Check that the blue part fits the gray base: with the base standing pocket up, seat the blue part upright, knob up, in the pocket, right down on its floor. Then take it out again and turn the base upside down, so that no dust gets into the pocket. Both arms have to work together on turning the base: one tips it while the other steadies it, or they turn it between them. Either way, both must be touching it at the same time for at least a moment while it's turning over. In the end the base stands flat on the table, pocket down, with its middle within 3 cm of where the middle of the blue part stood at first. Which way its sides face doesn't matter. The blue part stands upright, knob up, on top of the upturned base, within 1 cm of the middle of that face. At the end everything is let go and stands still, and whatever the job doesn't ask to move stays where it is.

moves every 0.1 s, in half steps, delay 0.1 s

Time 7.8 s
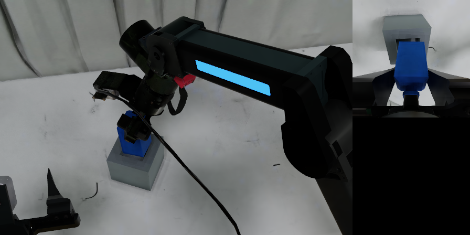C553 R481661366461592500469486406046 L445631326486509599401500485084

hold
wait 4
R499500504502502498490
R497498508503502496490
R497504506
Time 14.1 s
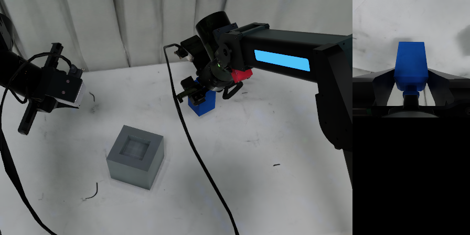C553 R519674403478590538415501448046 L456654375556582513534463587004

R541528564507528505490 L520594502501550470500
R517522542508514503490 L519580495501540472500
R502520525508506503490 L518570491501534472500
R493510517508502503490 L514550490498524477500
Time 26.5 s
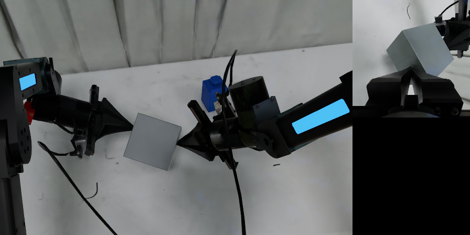C553 R504670366423559525450421535000 L481667373589545504508493401000

R484472507502498511500 L500506502497500506500
R484472507506496509500 L500506502
R484474507508496510500 L500508502501502506500
R484474507508496510500 L500508502
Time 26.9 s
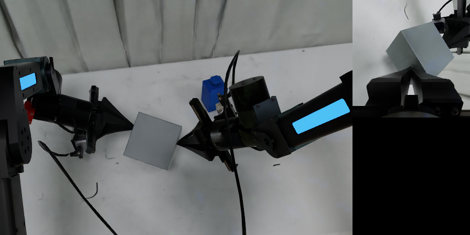C553 R504670366423559525452421539000 L482667373589545504510490401000

R484474507509496508500 L500508500501502506500
R485476503507494507500 L500510498
R487478504507494507500 L500510498
R487480504507496507500 L500510498
R487480504507496507500 L500510498
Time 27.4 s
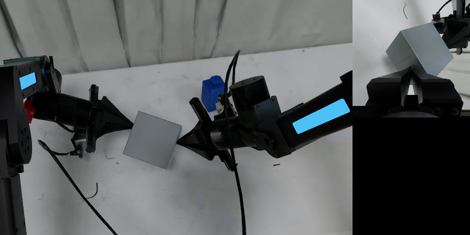C553 R504669366423558525453421539000 L482667373589545504510490401000

R487480504507496507500 L500510498
R487480504507496507500 L500510498
R487480504507496507500 L500510498
R487480504507496507500 L500510498
R487480504507496505500 L501510496
R487480504507496505500 L501510496
R487480504507496505500 L501510496
R491482504503498507500 L504512499499500506500
R495484507501500506500 L508512499495500505500
R506486509494506509500 L520514502489498506500
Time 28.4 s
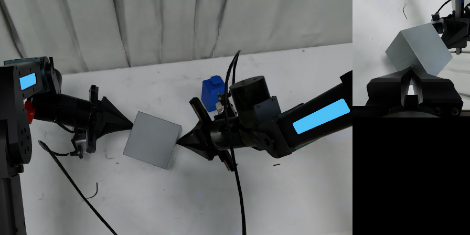C553 R504669366423558525453421539000 L482667374589546505511490401000

R518490511490510508500 L532514504484496507500
R536494515484516509500 L550518507478492508500
R548494517482520511500 L561518511474490508500
R558494518480524511500 L574516515472488507500
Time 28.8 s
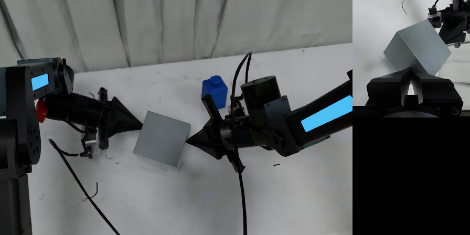C553 R510671368424559527460424551000 L488670375587549503515480403000

R562496519477526512500 L582514517472486507500
R568498516473526513500 L590516520472486507500
R571500513471524513500 L596516521472486507500
R572502509473522513500 L600514522475486506500
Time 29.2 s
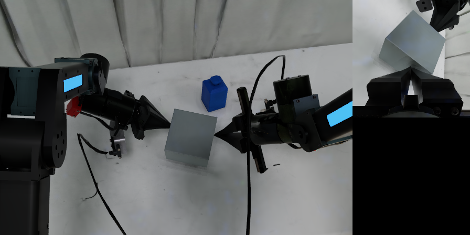C553 R526672373428560534476432569000 L502673378584554502525465410000

R568504504473520515500 L600514522477486506500
R561506501475516516500 L595510525481488503500
R556510494475512516500 L591506526486490501500
R547514486477508514500 L583502525494492501500
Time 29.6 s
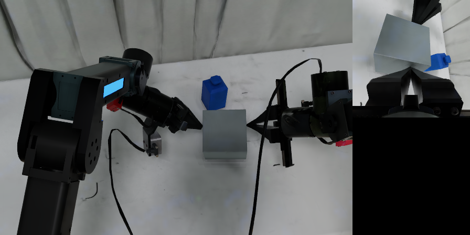C553 R543673379433561542493439579000 L519677380580560498535452420000

R542518481479504513500 L579502524500496502500
R527518476484498509500 L563498523
R513516472486494508500 L551496521507502497500
R497514469486492508500 L535494520509502496500
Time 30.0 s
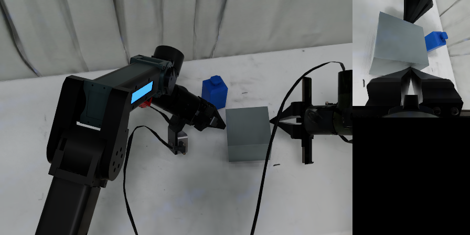C553 R554674382436562545501442582000 L530680382577563497539449423000

R490512468488492510500 L527492517511502496500
R484520467488492510500 L520498516511502496500
R480528466488490510500 L515506517509502494500
R478532466486490510500 L513510517509500494500
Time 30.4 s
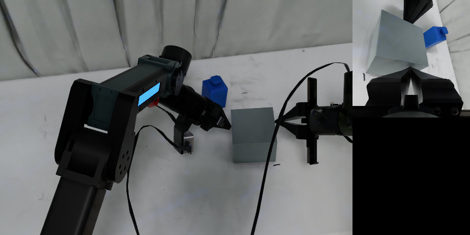C553 R557675383436562545502442582000 L533681383577564496539449423000

R478534466486492508500 L512512514509500494500
R481532460484492507500 L505510517511500496500
R485530459483492505500 L498510520511498498500
R490526455483494505500 L490506525510498500500
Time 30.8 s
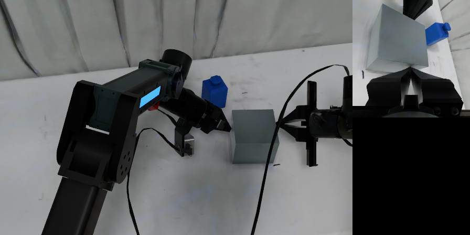C553 R557678383436562546502442581000 L533683383577564497539449423000

R494522456483494505500 L483506527510496502500
R502514456483496505500 L474500530510496502500
R512508457485496503500 L465494534510496502500
R525502462486498501500 L457486537510496502500
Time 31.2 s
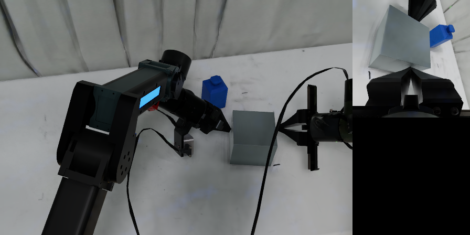C553 R557679380433561542501444583000 L533683383578563496538449423000

R535498466488502498500 L448486539509494504500
R530508471487504494500 L453496536509492506500
R515518474487502496500 L461502534509492506500
R509522475487502496500 L472504532511494506500
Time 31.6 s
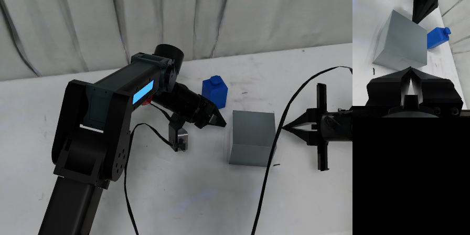C553 R560675379432560542500444583000 L530680384578562496536448422000

R510522477487504496500 L474504530511494506500
R510524477487504496500 L476504530511494506500
R510522479487504496500 L474504530509492506500
R511518486491504494500 L479504525509494506500
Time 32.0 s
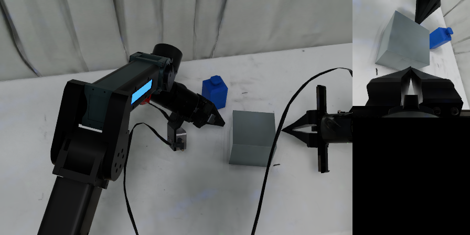C553 R560676377432561540500446584000 L529680385578562496536449422000

R508512491494502497500 L485504518505496505500
R503506494 L492502509
R501504496 L497502504
L498506500
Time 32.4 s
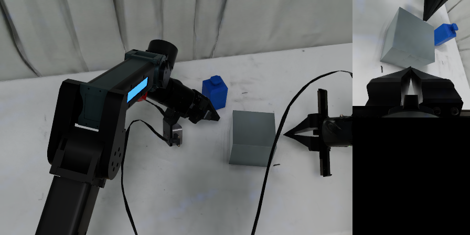C553 R561677376433563539501448585000 L527680388577564500539453421000

L498504500
L500504500
hold
hold
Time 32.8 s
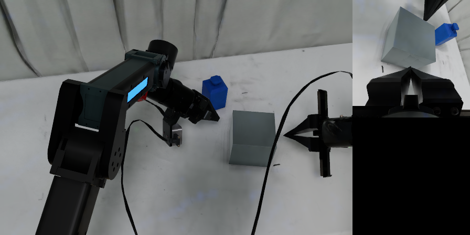C553 R561678376433564539501448586000 L527680388577564500539453421000

hold
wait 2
R509492497 L486490499
R516484493 L474478499
R516476493503496496514 L453454502514504502500
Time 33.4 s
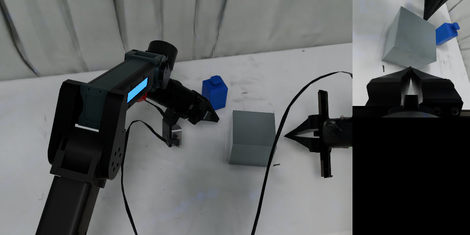C553 R562678375434564539501449586000 L526681388576564499539453421000

R511470494505492493506 L440428507530508505500
R505466497508488489505 L428404514563518513500
R504464501511486486500 L423394513586528521500
R482462519517472473516 L417390508600534530500
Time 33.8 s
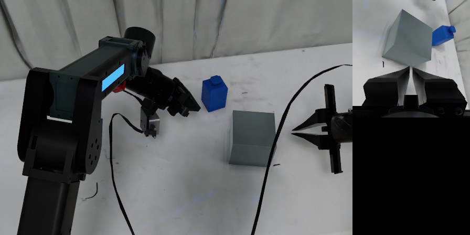C553 R564672374435566538494446584006 L514668388573568509536474410000

R461462534524460460514 L414390503605536537500
R448466541529452454521 L410396490604534545500
R450472540529452452515 L409400484601532551500
R456478541529452452521 L408406471597530558500
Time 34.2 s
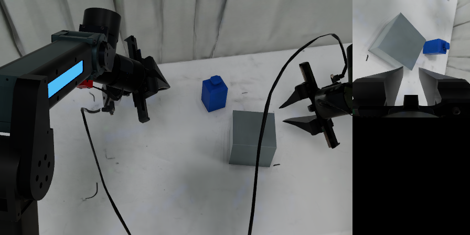C553 R557665382443575533460439569031 L497649385562569537514537408000

R454484541527450454514 L405410463596528564500
R456494541527448454521 L405418450593526572500
R456500541527448454515 L406424445590522577500
R456508541527448454519 L408434435582518584500
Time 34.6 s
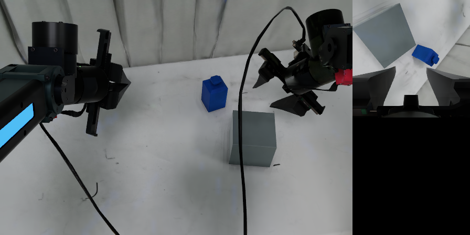C553 R547662390456584531425446538058 L480635374544562565476578442000

R456512543526448456512 L409440429579514589500
R455516545524448456516 L410452423574508595500
R457520545524448456511 L411460417570502598500
R461522538522452459506 L416472416561496600500
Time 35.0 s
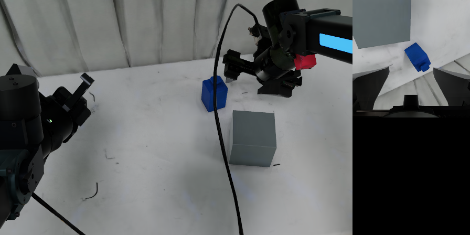C553 R537664399469589533406467502080 L463629358521546586431569480000

R467524535519456465500 L420478415555490601500
R472520532515464470500 L433486423545486591500
R477518528515468474500 L443488433538486580500
R480514523512474480500 L458486452530488560500
